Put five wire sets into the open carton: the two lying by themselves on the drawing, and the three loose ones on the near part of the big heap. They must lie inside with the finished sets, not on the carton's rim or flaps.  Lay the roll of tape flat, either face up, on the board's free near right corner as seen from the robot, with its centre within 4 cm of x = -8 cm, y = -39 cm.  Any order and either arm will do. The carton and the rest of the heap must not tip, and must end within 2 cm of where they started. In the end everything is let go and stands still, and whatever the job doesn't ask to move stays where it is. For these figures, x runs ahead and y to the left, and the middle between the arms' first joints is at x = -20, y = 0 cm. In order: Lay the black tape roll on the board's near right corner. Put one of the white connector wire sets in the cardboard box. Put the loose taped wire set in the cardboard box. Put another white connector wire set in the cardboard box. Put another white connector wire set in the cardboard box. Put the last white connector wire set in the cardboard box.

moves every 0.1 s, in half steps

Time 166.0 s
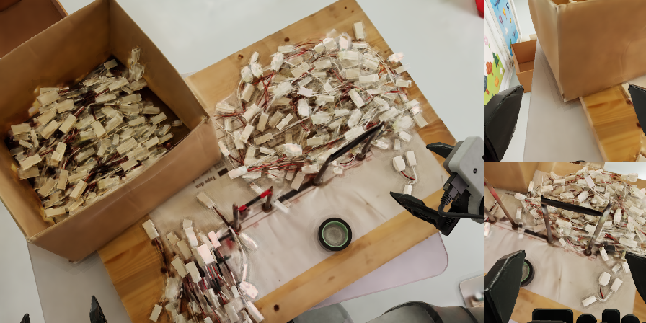C574 R555675299436559549563503578082e592675250 L439680255476533592597498526082e457684175

R488520487498492495489
R475540474495484490489
R466558465494476487494
R465566462495472485500
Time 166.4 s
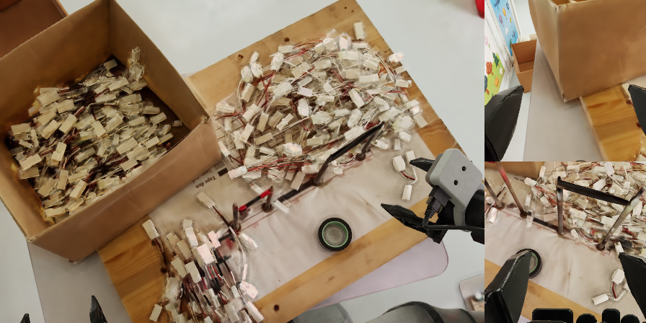C574 R551682294435564541555503583072e591678247 L439680255476533592597498526082e457684175

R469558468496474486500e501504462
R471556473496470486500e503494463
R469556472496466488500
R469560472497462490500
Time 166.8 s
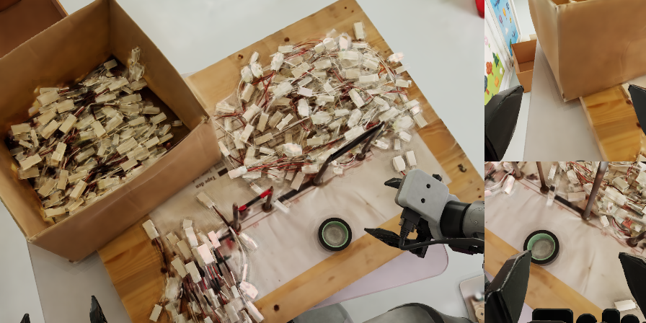C574 R546693289434571527540502592072e591678242 L439680255476533592597498526082e457684175

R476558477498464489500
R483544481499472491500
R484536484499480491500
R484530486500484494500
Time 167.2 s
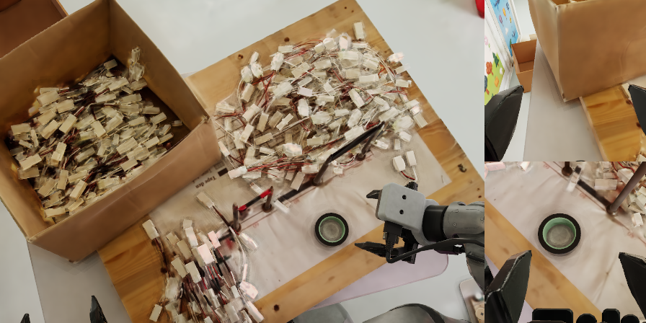C574 R543701286435574515526503597072e591678241 L439680255476533592597498526082e457684175

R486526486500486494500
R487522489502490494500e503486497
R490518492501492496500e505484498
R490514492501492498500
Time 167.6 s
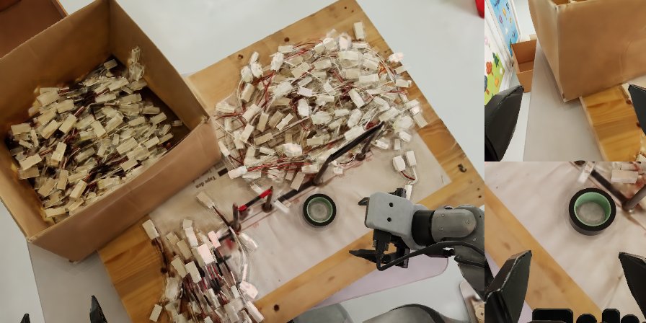C574 R541705284436576512521502598072e592677240 L439680255476533592597498526082e457684175

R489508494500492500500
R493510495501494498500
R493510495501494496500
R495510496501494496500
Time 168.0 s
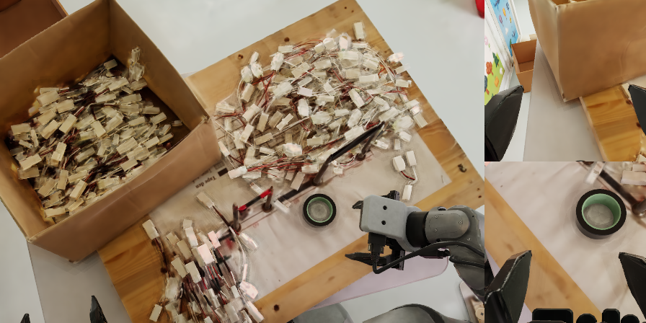C574 R540707283436576509517503598072e592676241 L439680255476533592597498526082e457684175

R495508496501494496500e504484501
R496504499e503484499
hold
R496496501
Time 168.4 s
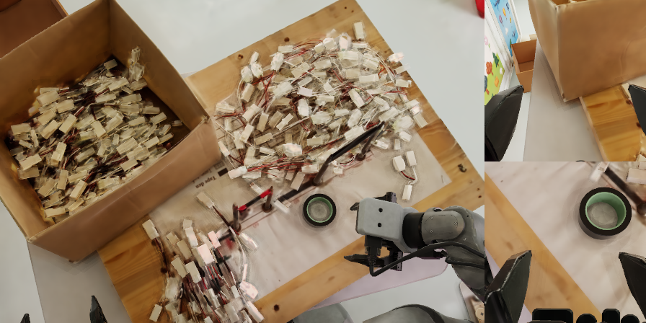C574 R540707283437578509516502599072e592675241 L439680255476533592597498526082e457684175

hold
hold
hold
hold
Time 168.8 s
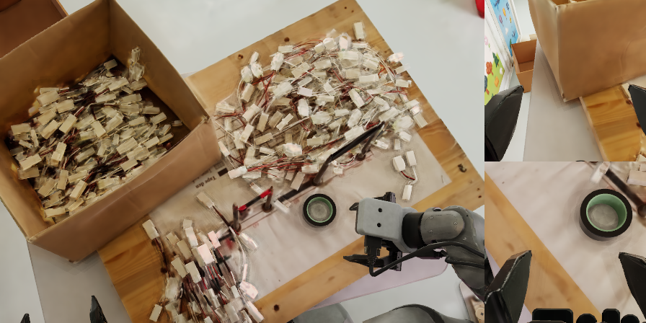C574 R539707283437577508515502599072e592675242 L439680255476533592597498526082e457684175

R493496514497508503500
R486494527494512506500
R484496528492514506500
R484502520489518502500
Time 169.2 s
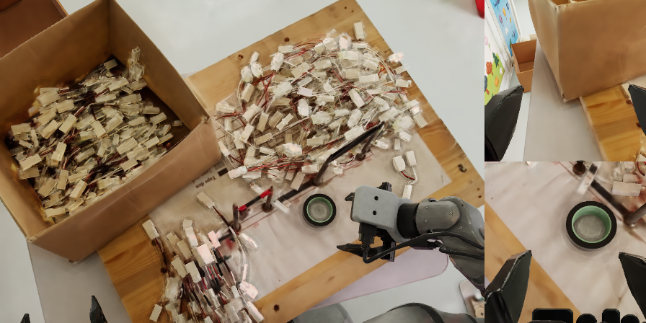C574 R537706287436576511521504598072e592675247 L439680255476533592597498526082e457684175

R485504514489520500500
R486504510489520500500
R490504505490516499500e498492523
R492504504493516495500e498492518
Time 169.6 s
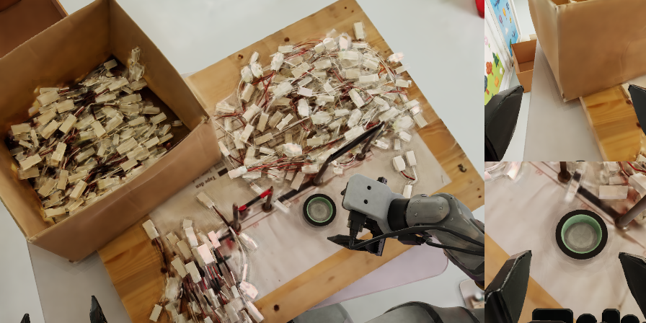C574 R535706289438577514532508595072e591676252 L439680255476533592597498526082e457684175

R490504503497520497500
R490504503499524497500
R492504499499516497500
R494506498505520493500
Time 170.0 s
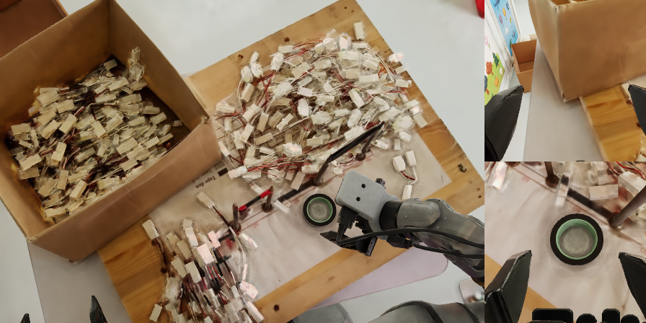C574 R533707291442578523544506590072e590677254 L439680255476533592597498526082e457684175

R496506501512526491500e504486501
R494504494508518494500e504486499
R493500495503508499500
R491496501
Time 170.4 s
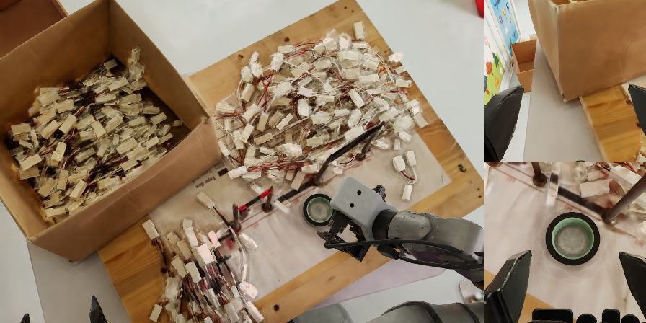C574 R533707290448579532553501585072e591675254 L439680255476533592597498526082e457684175

R496498501
R497500501
R497498501
R489512507
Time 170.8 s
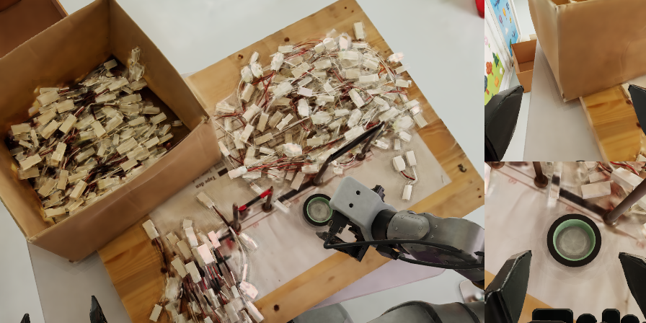C574 R532708290447579531552501585072e591675255 L439680255476533592597498526082e457684175

R481526512
R480532514
R485530514
R488524509
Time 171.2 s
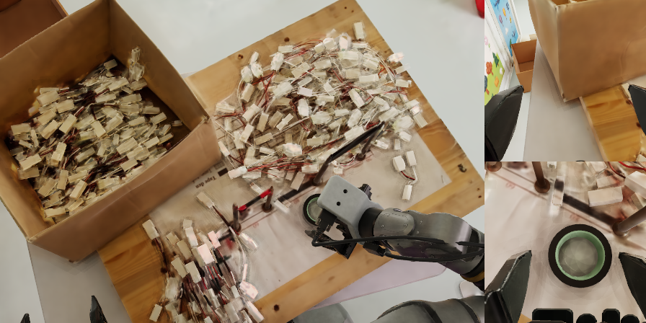C574 R529712292446578531552501586072e589677258 L439680255476533592597498526082e457684175

R490520509
R496514505501500498460
R501506504501500498460
R501502503500500500460
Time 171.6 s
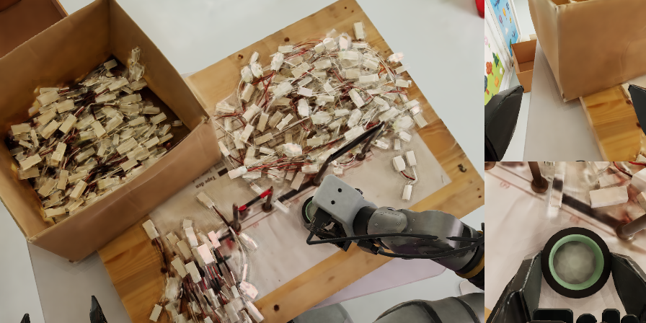C574 R528714293447579531552501585053e589678259 L439680255476533592597498526082e457684175

R501500503500500500460
R501500503501500498460
R501500503503500499460
R500492500
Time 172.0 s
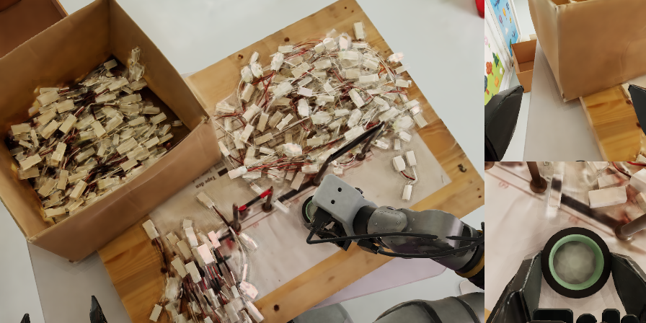C574 R528714293447579531552501586052e589678259 L439680255476533592597498526082e457684175

R500486500
R502470501
R501458498
R500466500
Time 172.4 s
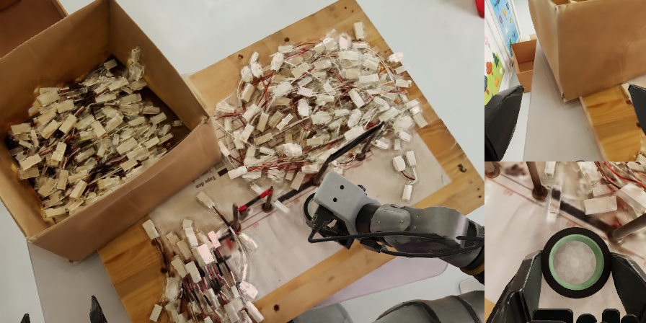C574 R528709293447579532551500586052e589674261 L439680255476533592597498526082e457684175

R498482499
R500494500
hold
hold
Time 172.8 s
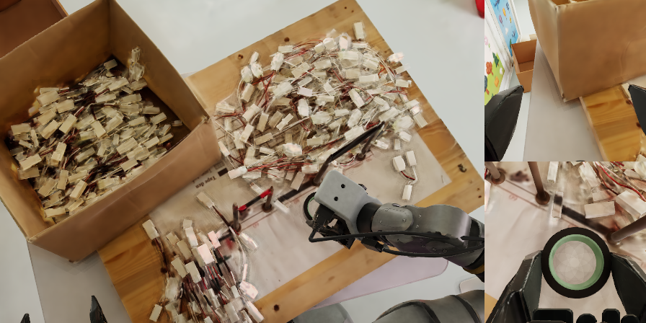C574 R528708293447579532552500586052e589673261 L439680255476533592597498526082e457684175

hold
hold
R529494502496508499490
R556488503494516498490
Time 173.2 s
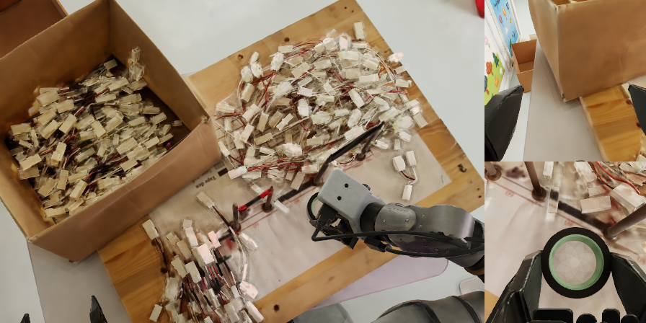C574 R531708293449580532554501584052e590673259 L439680255476533592597498526082e457684175

R575486509494522500490
R581484518498522499490
R581488522501522496490e511496451
R584496527502526494490e511484451
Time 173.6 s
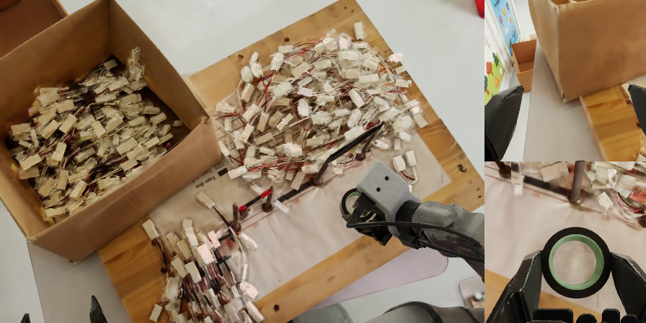C574 R544706294454582534565505576052e591676250 L439680255476533592597498526082e457684175

R582500531501528496490
R577496540506528500490
R585502530505526498490
R587504524508524496490
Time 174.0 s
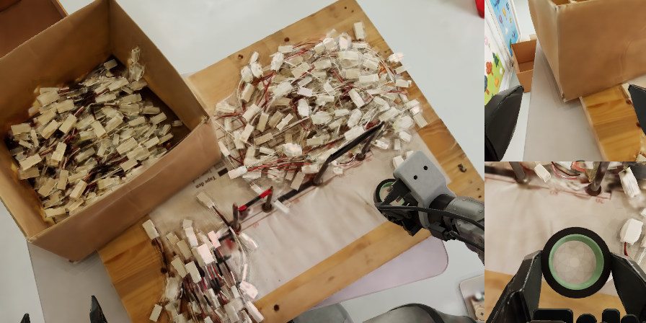C574 R558707298460582541576504565052e592674243 L439680255476533592597498526082e457684175

R586504522510524497490
R585506517509518499490
R581508511506512500490
R573510509506508500490
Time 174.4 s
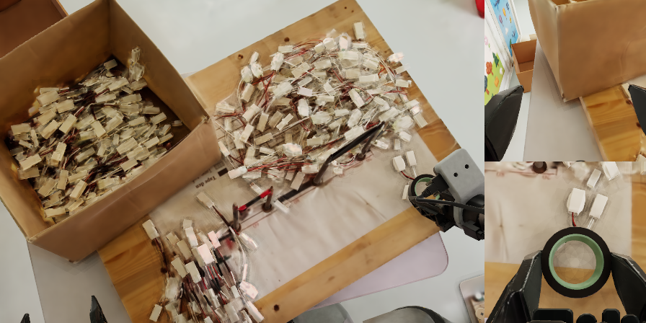C574 R572708300465580548583503556052e592673236 L439680255476533592597498526082e457684175

R555508507504506499490
R545510503504504499490
R537512503
R533514503502504501490
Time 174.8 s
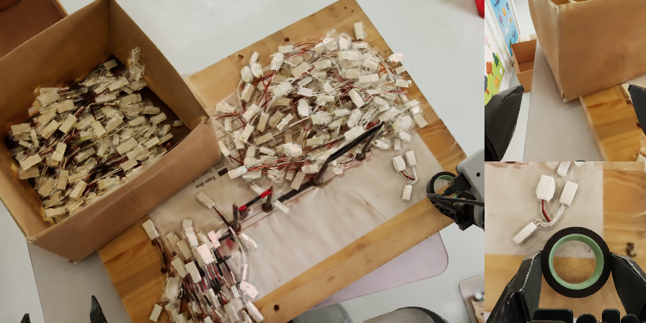C574 R578710301465579551584502554052e592672234 L439680255476533592597498526082e457684175

R527512501
R523510502
R516508502
R515508501
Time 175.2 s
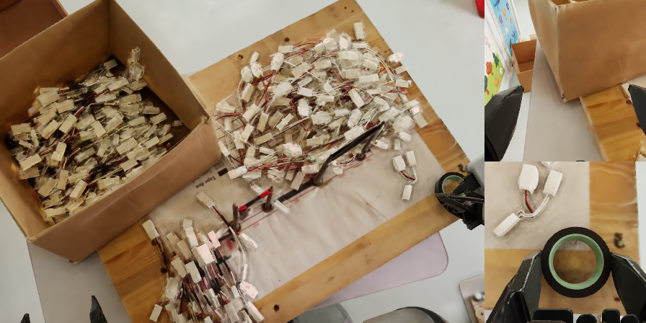C574 R583712302466579551585503553052e592673234 L439680255476533592597498526082e457684175

R510508501501502498490
R510508501
R509508503503502497490
R510506501
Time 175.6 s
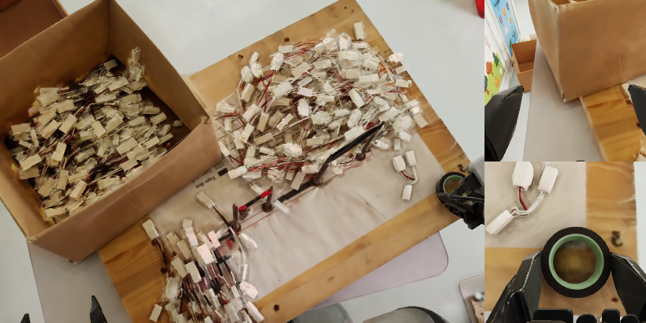C574 R584713302466579552585502552052e592673234 L439680255476533592597498526082e457684175

R506504500503500499520
R504502499501500498520
R504502499501500498517
hold
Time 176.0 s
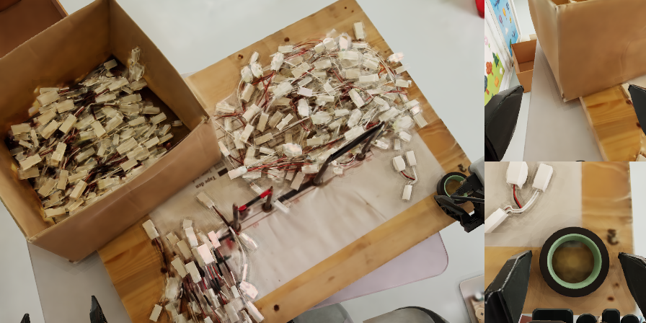C574 R584714302467579552585501552071e592674234 L439680255476533592597498526082e457684175

hold
hold
hold
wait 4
R492474499500504500500
